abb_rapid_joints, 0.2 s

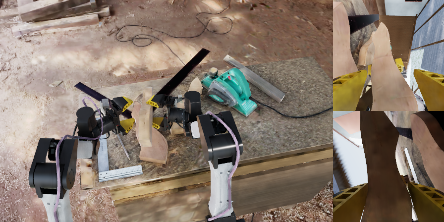R joints 0 113 56 43 -61 92, 456 -87 147, 47 87 -12, -28 2 -96, 76. L joints -14 115 58 52 49 -89, 451 -12 168, 44 -89 -6, 8 -3 100, 94. Camera -249 -9 1003, 62 -12 -77, -20 -98 0
T_ROB_R: MoveAbsJ [-0.3,113.4,55.8,43.2,-61.0,92.2], vmax, fine, tool0;
T_ROB_R: g_MoveTo 76.2;
T_ROB_L: MoveAbsJ [-13.8,115.1,58.1,51.6,49.5,-89.1], vmax, fine, tool0;
T_ROB_L: g_MoveTo 94.3;

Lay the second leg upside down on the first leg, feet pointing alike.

T_ROB_R: MoveAbsJ [-0.1,114.4,54.2,51.3,-64.0,95.6], vmax, fine, tool0;
T_ROB_R: g_MoveTo 35.1;
T_ROB_L: MoveAbsJ [-14.4,117.1,57.7,54.5,47.8,-90.9], vmax, fine, tool0;
T_ROB_L: g_MoveTo 94.4;
